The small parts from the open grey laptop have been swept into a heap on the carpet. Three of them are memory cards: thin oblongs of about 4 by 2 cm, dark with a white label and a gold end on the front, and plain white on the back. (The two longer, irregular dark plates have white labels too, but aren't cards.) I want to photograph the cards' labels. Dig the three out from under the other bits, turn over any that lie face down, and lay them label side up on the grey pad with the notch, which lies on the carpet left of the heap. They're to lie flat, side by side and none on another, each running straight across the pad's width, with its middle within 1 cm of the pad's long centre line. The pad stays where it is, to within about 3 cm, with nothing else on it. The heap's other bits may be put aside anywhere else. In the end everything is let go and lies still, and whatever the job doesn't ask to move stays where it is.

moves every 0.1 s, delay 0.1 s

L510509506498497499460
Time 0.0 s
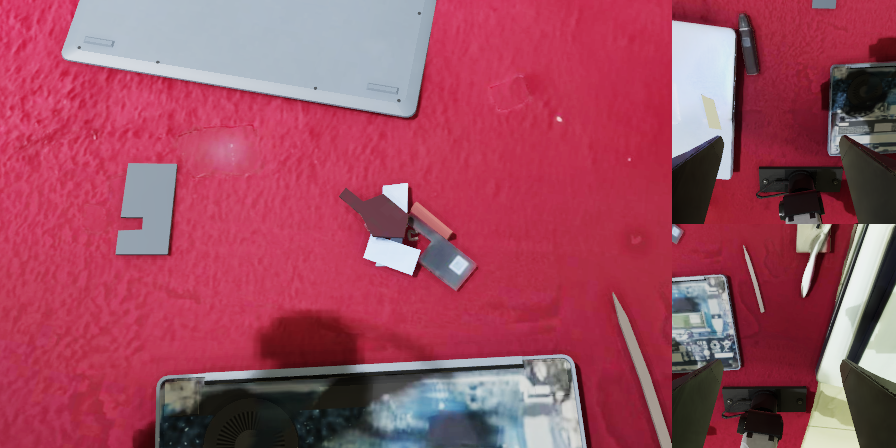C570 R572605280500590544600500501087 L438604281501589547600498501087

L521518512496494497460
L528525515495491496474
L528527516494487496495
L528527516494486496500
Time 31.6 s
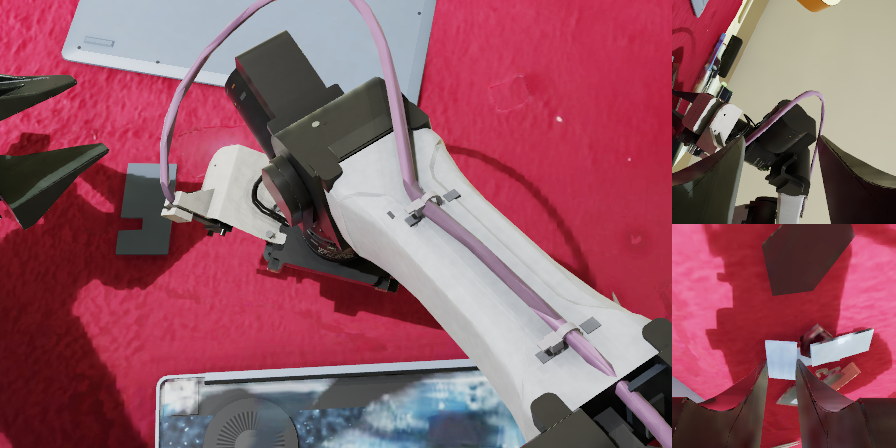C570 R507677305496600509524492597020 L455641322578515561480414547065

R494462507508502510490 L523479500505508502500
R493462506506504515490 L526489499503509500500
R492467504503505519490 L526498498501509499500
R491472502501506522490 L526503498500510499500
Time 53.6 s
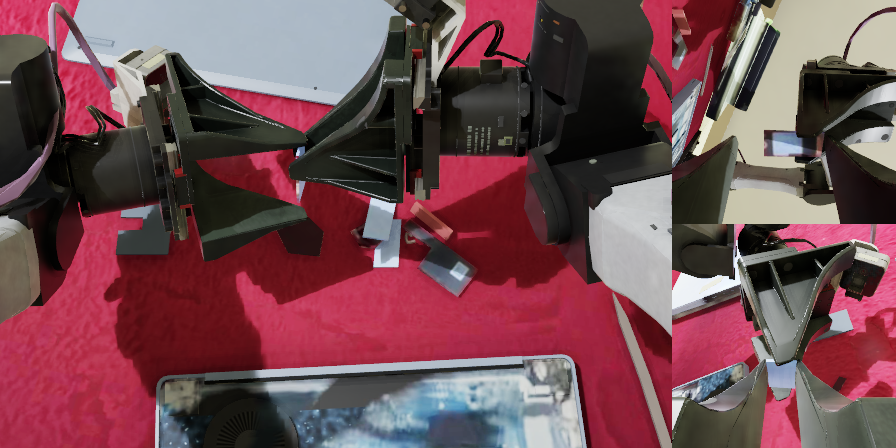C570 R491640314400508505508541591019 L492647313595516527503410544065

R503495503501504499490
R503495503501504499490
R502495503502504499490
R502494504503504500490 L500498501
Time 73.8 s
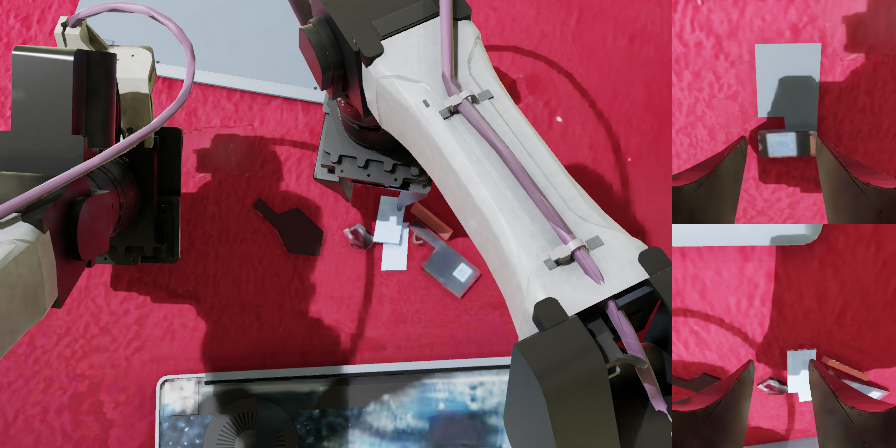C570 R506676322506599516598497482040 L457675313500588547600501497051

R502500502 L503501499
R503500502 L503501499
R502500502 L503501499
R503500502 L502501499
R503500502 L503501499
R502500502 L503501499
R502500502 L503501499
R502500502 L503501499
R502500502 L503501499
R503500502 L502501499
R502500502 L502501499
R502500502 L503501499
R502500502 L503501499
R502499502 L502501499
R501488504503501502500 L502488502503500498500
R500477506505501503500 L503475505507500498500
R500473505505497503500 L502465509508499494500
R499470505506494504500 L502455513510498491500
R499469504506486504500 L501457514506495484500
R498468502506480505500 L499460516504493479500
R497470499505475505500 L496459518503491475500
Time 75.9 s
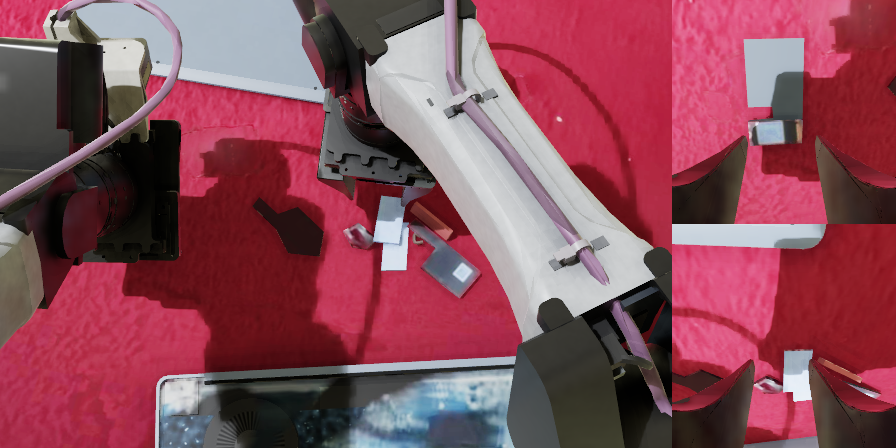C570 R507674323504598518600498492040 L458669313509588547599490499051

R497473497503472505500 L498460517502491474500
R496475496503471505521 L501461516502492472500
R496476496503470505521 L501465515501492472500
R496475496503470505512 L501469513499492471500
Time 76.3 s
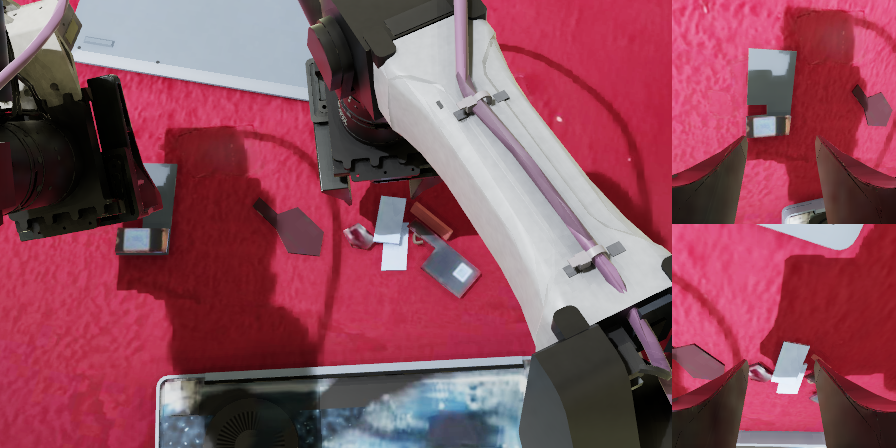C570 R507673321498598517598499518060 L457662316527584547593465509051

R495474497503470505500 L501470512499492471500
R495474497503470506500 L501469512499492471500
R495474496503469506500 L501467511499492471500
R495473495503469506500 L501467512499492472500
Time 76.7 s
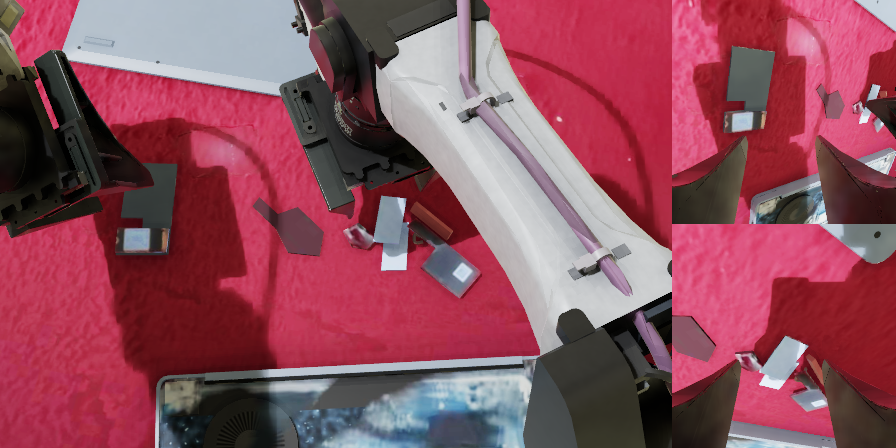C570 R506672320491599514589501545060 L457658317544577546579442520051

R496473494503469506500 L500468511499492471500
R495472495504470506500 L500470509498492471500
R495470496504470506500 L499471508498492471500
R495471495503470506500 L499471509498492471500
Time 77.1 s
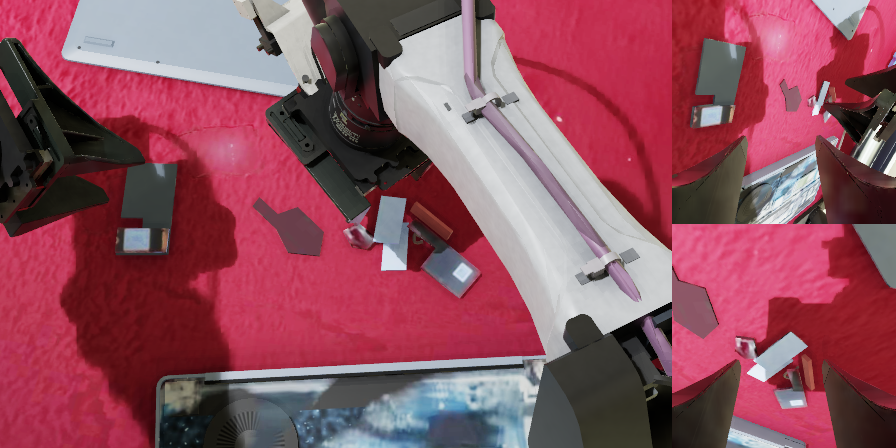C570 R506670319486598511573503569060 L457654318559565547559425530051

R494473495503469506500 L499472507497492471500
R493475498504469507500 L499475505496492470500
R492477499504469507500 L499478503495492470500
R492477499504469507500 L499480500493492469500
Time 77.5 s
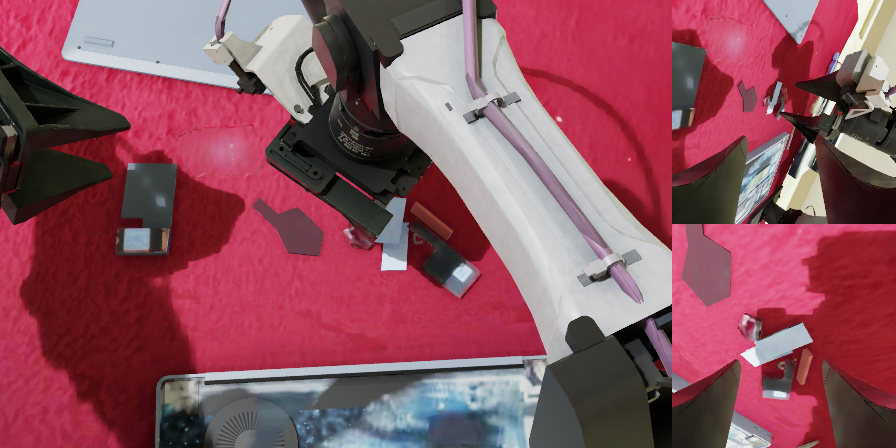C570 R507670316483598503550506586060 L457648321570549553535413534051

R491477499504469508500 L499481499491493468500
R491481500503472508500 L498480499490493468500
R492484502503475507500 L498481498489493467500
R492489504503483507500 L498483496488495472500
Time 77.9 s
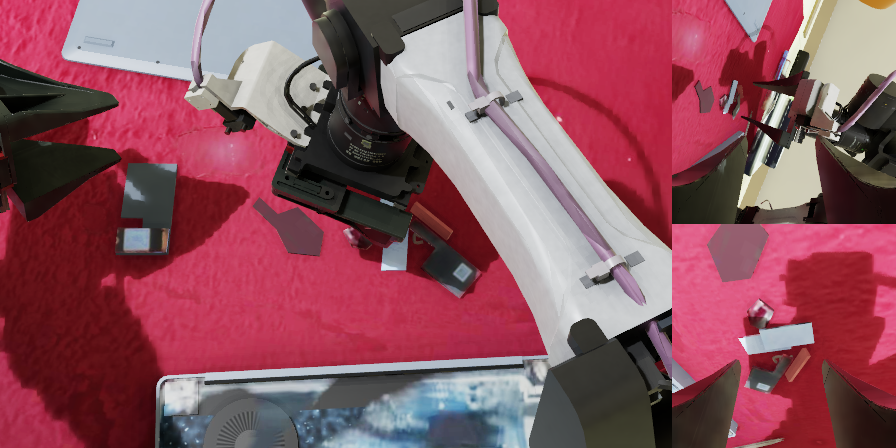C570 R507668315480598498525507597060 L458645323576529558509406534051

R494496503501490506500 L497487494486496476500
R496500501499495505500 L496489496489497482500
R498503499498497504500 L494491498491498485500
R499506499498498504500 L493492499492498487500
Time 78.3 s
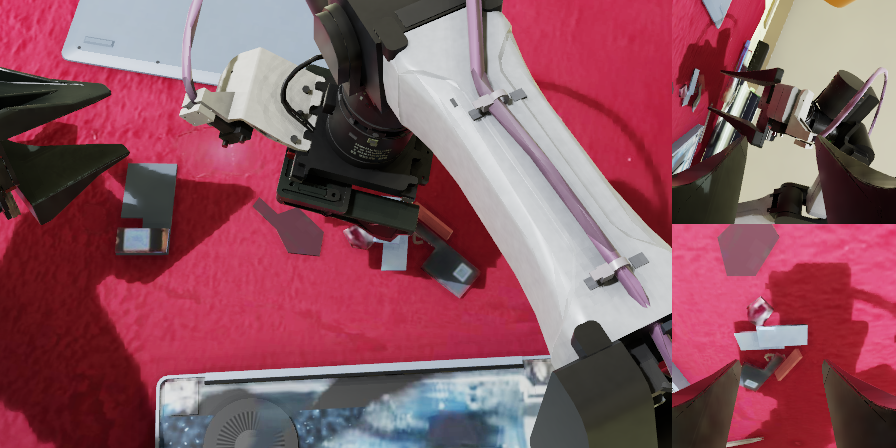C570 R507668316479598497517506598060 L459642322578519559491409541051

R498508498497499503500 L493494499493498488500
R498510497496499503500 L493494498493498489500
R498508497497499503500 L493496498493498492500
R497505497497499503500 L492497499494499494500
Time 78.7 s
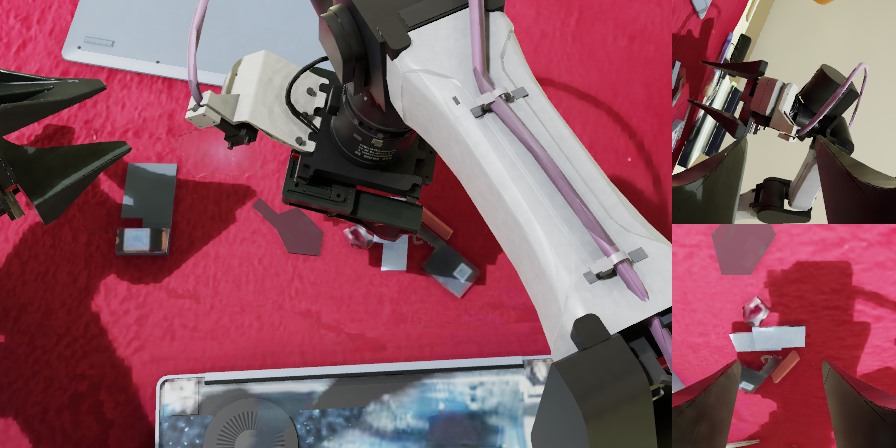C570 R508670316480598496516507598060 L459642322579515559483412544051

R497502497498500503500 L492496500497499497500
R496502497498500504500 L492496500
R496502497498500504500 L492496500
R496501497498500504500 L492496500
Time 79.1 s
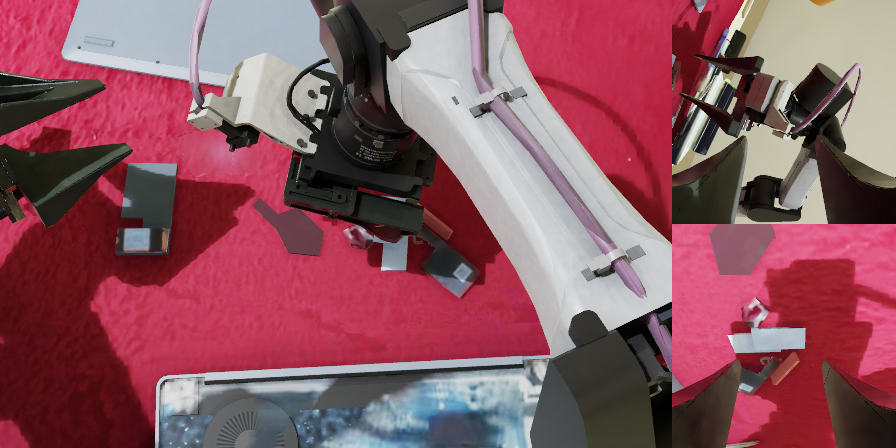C570 R508670316480598496516507598060 L459642322579515559481413546051

R496501497498500503500 L492496500
R496500497498500504500 L492496500
R496500497498500504500 L492496500
R496501497498500504500 L494496500
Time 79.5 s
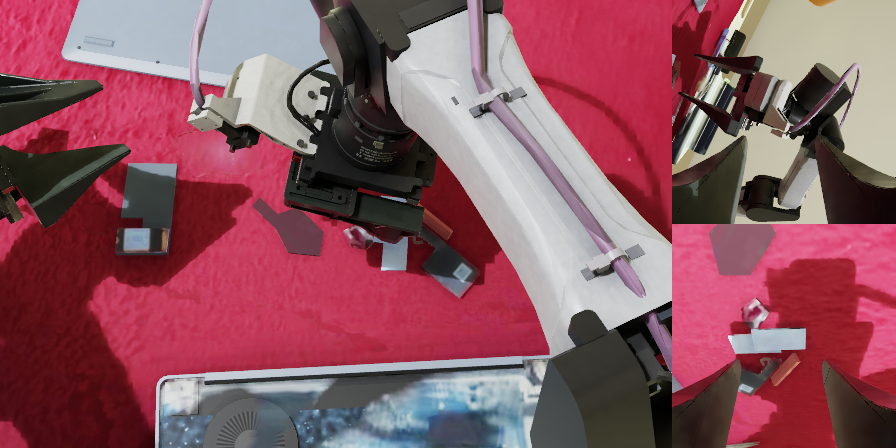C570 R508670316480598496516507598060 L458642322579515560481414547051

R496500497498500504500 L496496501
R496500497498500503500 L498496501
R496500497498500503500 L498496501
R496500497498500504500 L499496502
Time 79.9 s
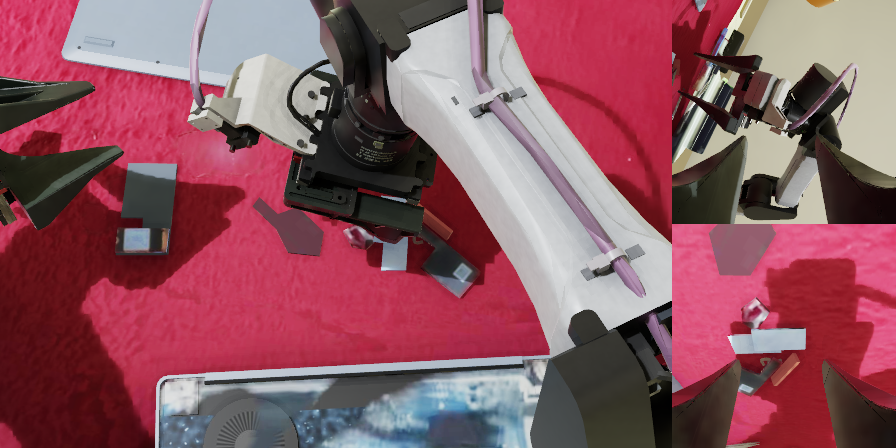C570 R508670316480598496516507598060 L457642322579514560480414548051

R496500497498500504500 L499496502
R496500497498500503500 L499496502
R496500497498500503500 L499496502
R496500497498500504500 L499496502
R496500497498500503500 L499496502
R496500497498500503500 L499496502
R496500497498500503500 L499496502
R496500497498500504500 L499497502
R496500497498500503500 L499497501
R497500497498500503500
R497500498498500503500
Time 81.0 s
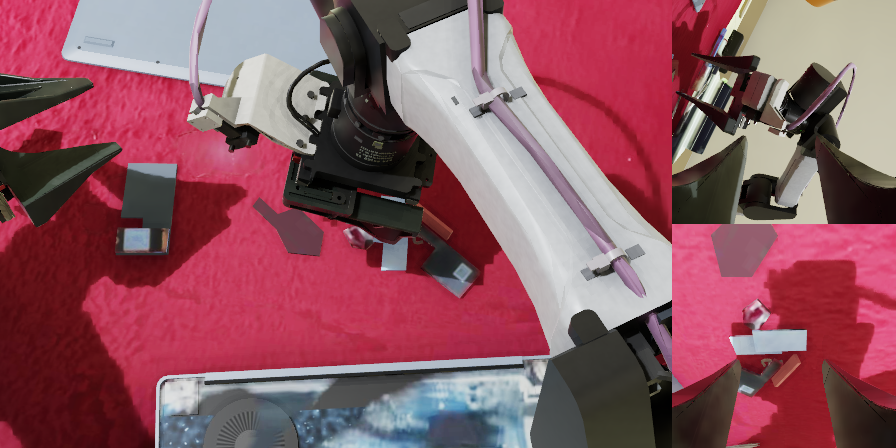C570 R508670316479598496516508598060 L457641322579514560480414547051

R497500498498500503500
R496499499501500505500
R493499500503500508500
R494499497503500509500
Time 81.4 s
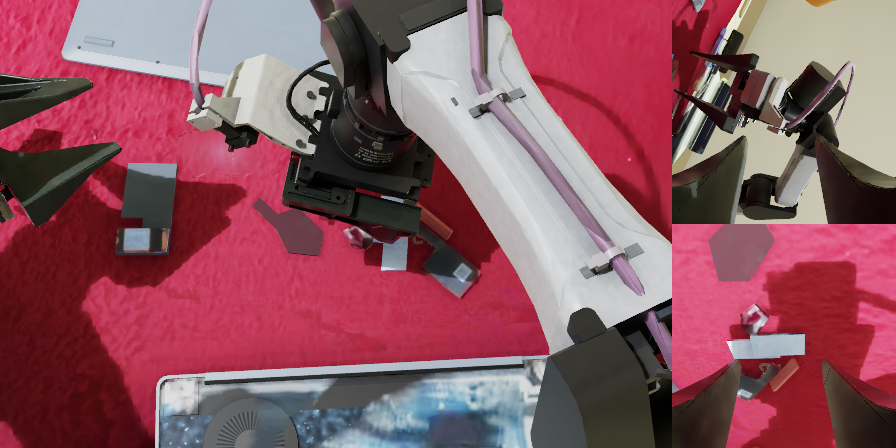C570 R507674317478597496516508598060 L457641322579514560480414547051

R494489496504500509500
R493484497506500510500
R494484497504500508500
R495486496502500506500
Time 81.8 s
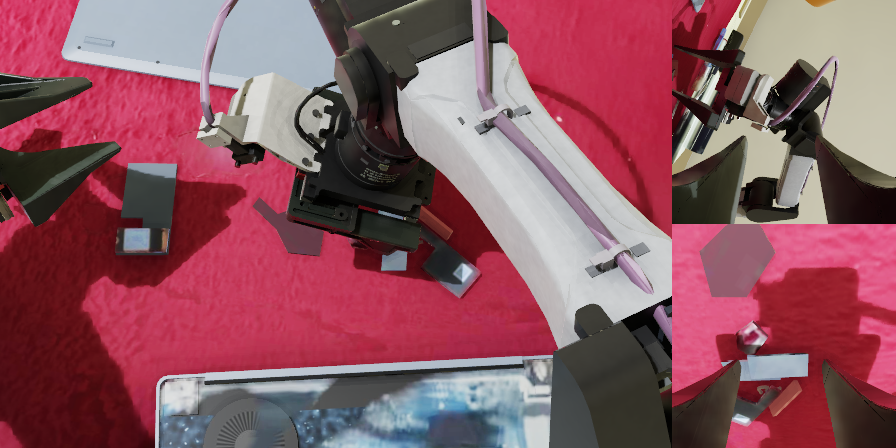C570 R507677316473596499516505599060 L457641322579514560480414547051

R496489497500500505500
R496492497500500504500
R496495497499500504500
R500500500500500500500
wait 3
R500500500500500500470
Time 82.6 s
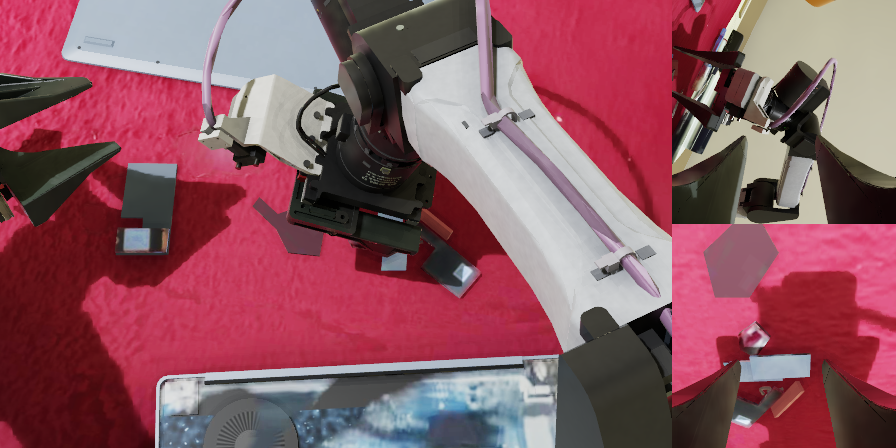C570 R507677316472596499516505599060 L457641322579514560480414547051

R500500500500500500470
R500500500500500500483
R500500500500500500489
R500500500500500500489
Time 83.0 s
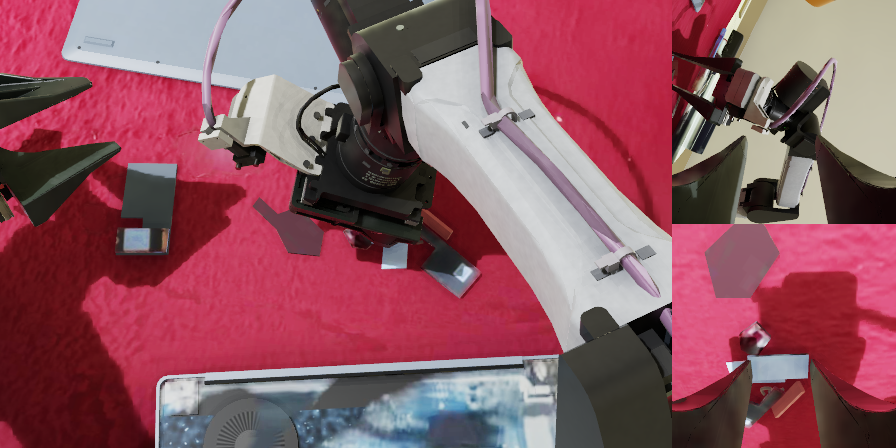C570 R507677316472596499516506599042 L457641322579514560480414547051

R500500500500500500489
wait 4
R499486503503500501490 L506491500502502500493
R498471505507500503490 L512482501504504500493
R497463506508502506490 L519481499503506500500
R495456506509503509490 L523482497501507499500
R494453504508506515490 L528492496498508498500
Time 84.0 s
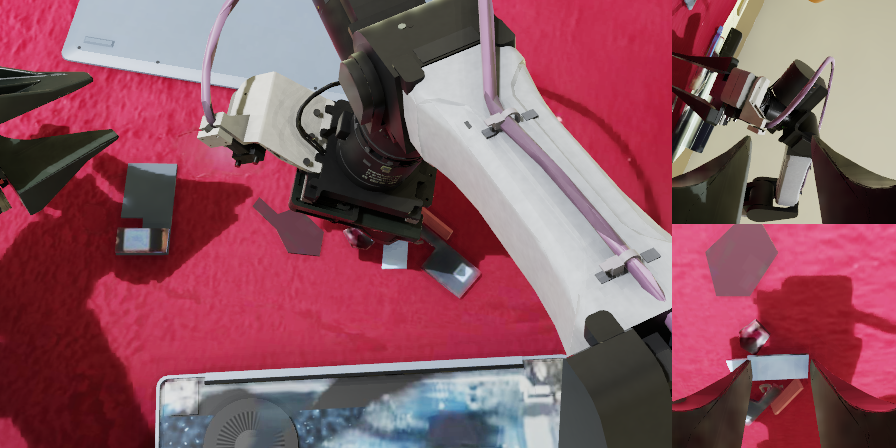C570 R506673317471596503516502599042 L459638323581513558481413546044

R493456501505509520490 L528502497497509498500
R492460496502511524490 L526506497496508498500
R490462493500511526490 L525508497497508498500
R488463490498511527490 L524511497497508498500
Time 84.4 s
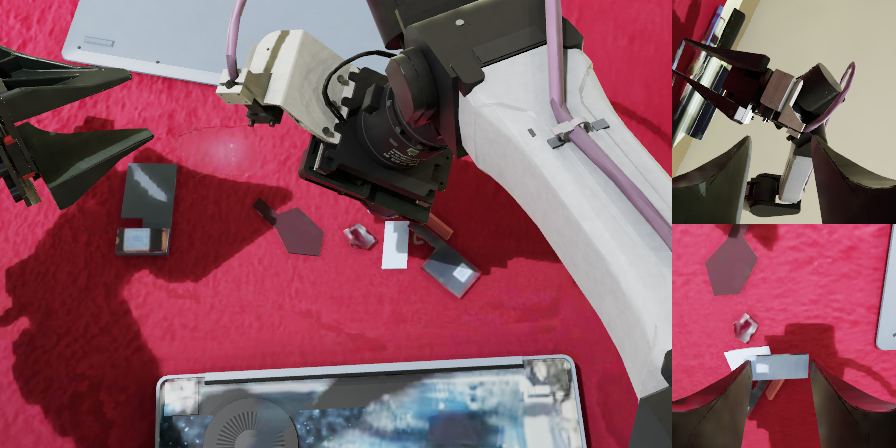C570 R506666319455588512526500597042 L466636322585513551484414548044

R486461490498510528490 L524513497496507498500
R486461489497509529490 L523514498496507498500
R486461488497508529490 L523515498495507498500
R487462488496507530490 L522515498495506498500
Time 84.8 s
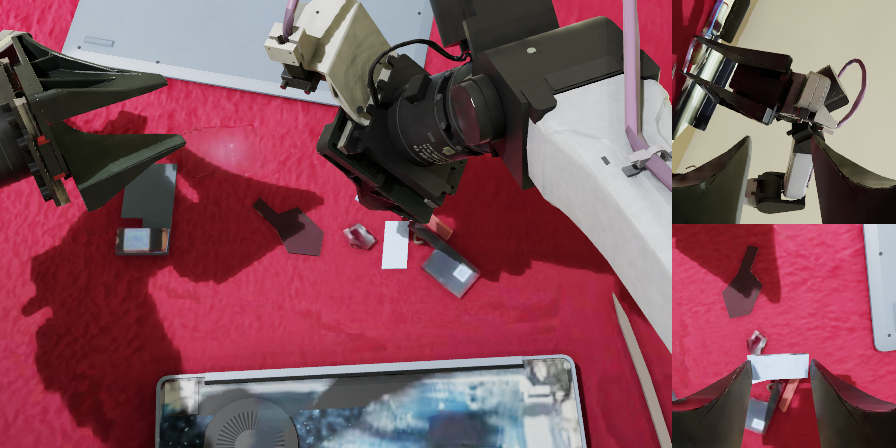C570 R504660319436574519536507593042 L472637321588512546486414550044

R487462486495506530490 L521514497495506498500
R488463485494504530490 L520514497495506498500
R488464484493503529490 L520514497495506498500
R488464484493502529490 L519513497496506499500
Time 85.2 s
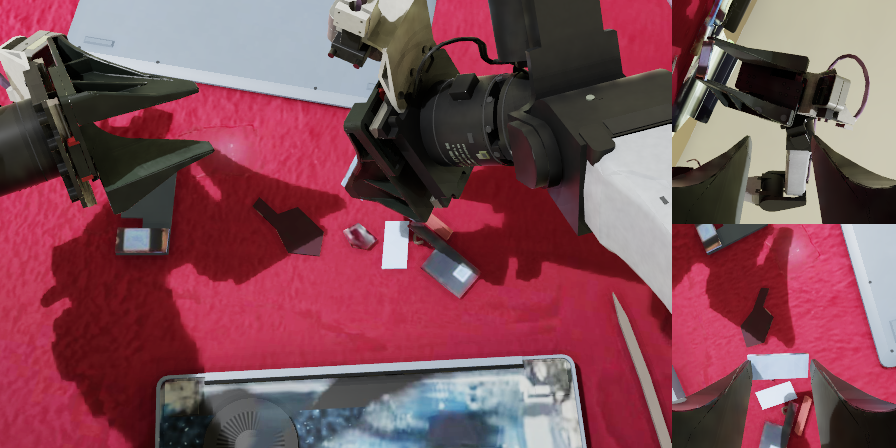C570 R501655320420555525540518590042 L477638320590512541488415552044

R488464483492502529490 L519512497496505499500
R489467482491501529490 L518512497497505499500
R490470481489500529490 L517513496496505499500
R491475480486499528490 L516513496496504499500
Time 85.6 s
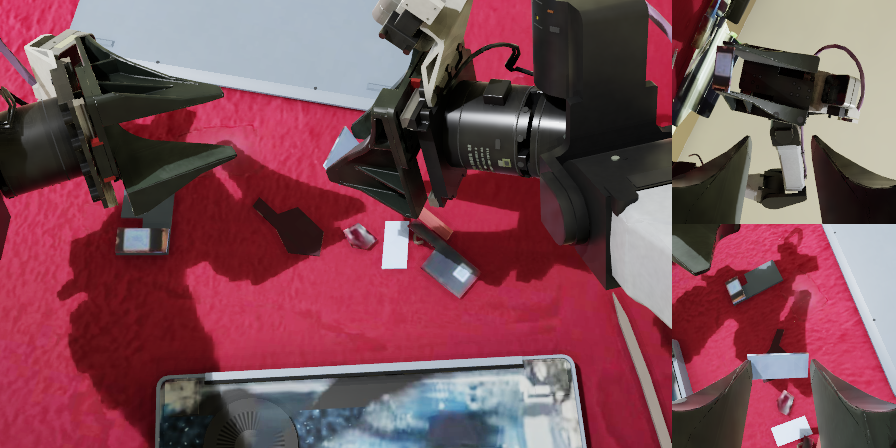C570 R498649320409529530538527589042 L480638319592512537490415552044

R492480479484498527490 L516513496496504499500
R492484479482497526490 L516512496496504499500
R493493480480496524490 L515513496495504499500
R496504483478496517490 L512513497495503499500
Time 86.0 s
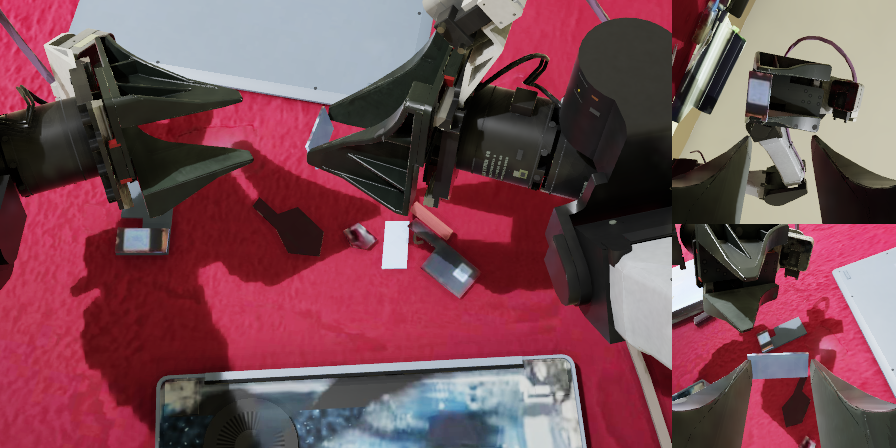C570 R495639318404500529528534590042 L483638318593512535491415552044

R496505486478496514490 L511513497496503499500
R496499489483496514490 L512513497496503499500
R496496490486497515490 L513513496496503499500
R497501491486497511490 L512514497495503499500
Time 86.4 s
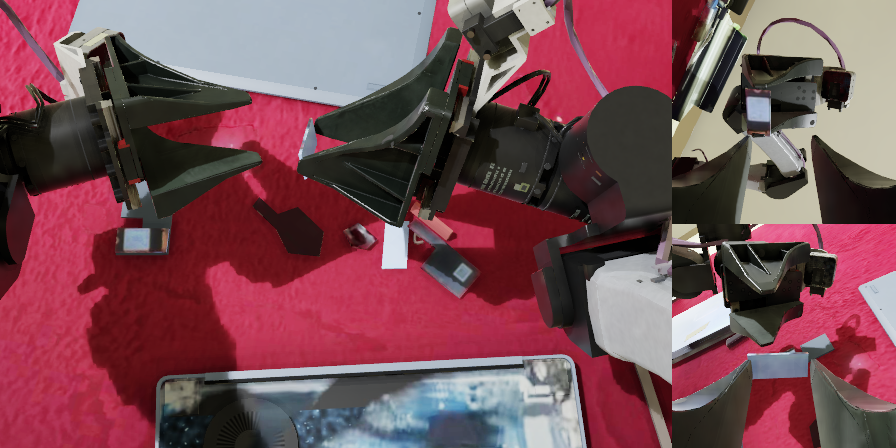C570 R494638316404487526518545587042 L485638318593511534492415551044

R497504493486498506490 L509517495493502499500
R498502495490499503490 L508519494493502499500
R498500496495500502490 L508519494493502499500
R499500497497500501490 L508519494493502499500
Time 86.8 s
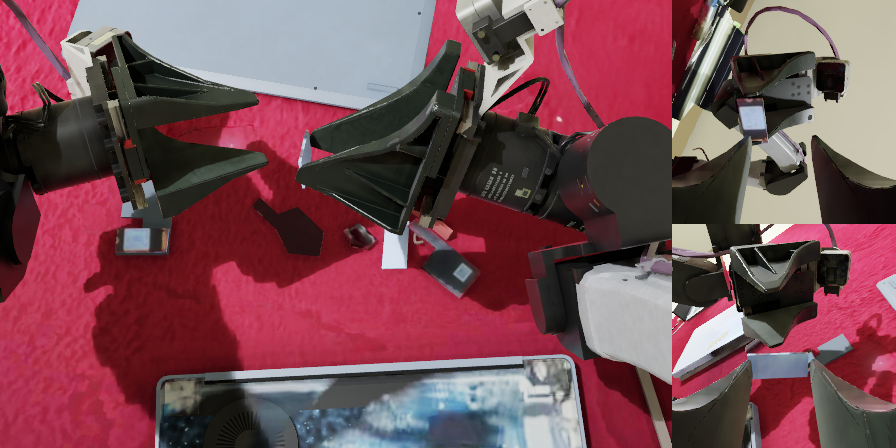C570 R493639315404486526515554583042 L485638318594511533492415551044

R499499498 L508519494493502499500
R499499498 L508519494493502499500
R499500498 L506516494493502500500
R499499498 L503510496496501500500
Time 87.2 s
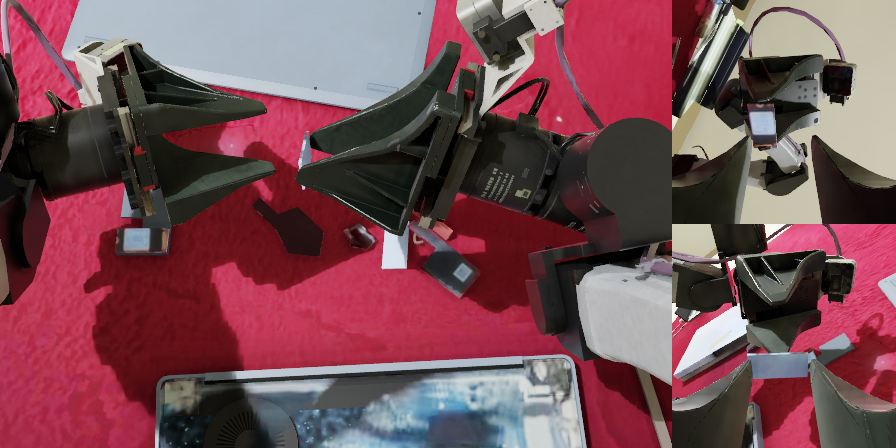C570 R493639315404486526514554583042 L487642317594513531492418557044

R498499498 L501503498
R498499498 L501502499
R499499498 L501502499
R499499498 L501502499
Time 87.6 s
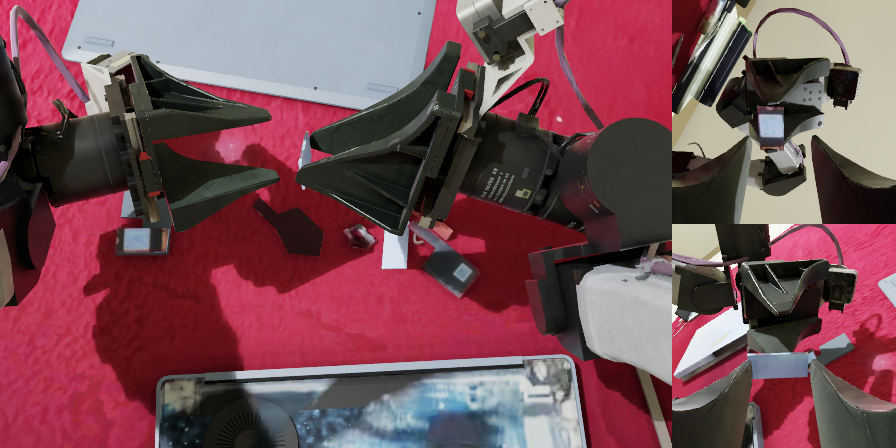C570 R493639315404486526514554583042 L487642317594513531492419558044

R499500498 L501502498
R498499498 L501502499
R498500498 L500502499
R499499498 L501502499
R499500498 L501502499
R499499498 L501502499
R498499498 L500502499
R498499498 L501502499
R499499498 L501502499
R499499498 L501502499
R499500498 L500502499
R498499498 L501502498
R498500498 L501502499
R499499498 L501502499
R499500498 L500502499
R499499498 L500502499
R498499498 L504504498500501500500
R498499498 L507507496500502500500
R498499498 L507507496
R499499498 L507505496
